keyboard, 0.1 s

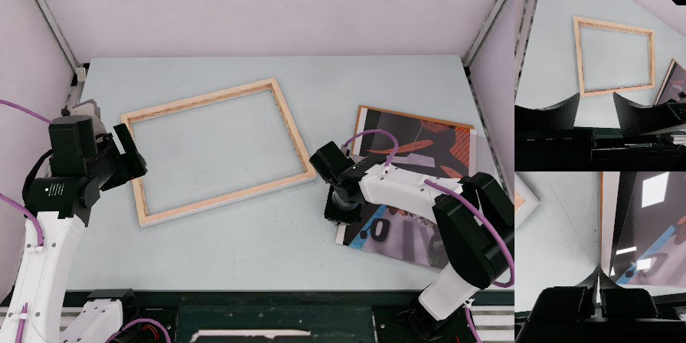R 171 926 403, 7 96 28, 97 1 -26, 0. L -279 726 435, 0 66 75, 94 -25 22, 70. Camera 942, -2 87 50, 100 2 0

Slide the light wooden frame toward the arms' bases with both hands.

R> d1 s1 L> a1 f8 w1 k2 x6
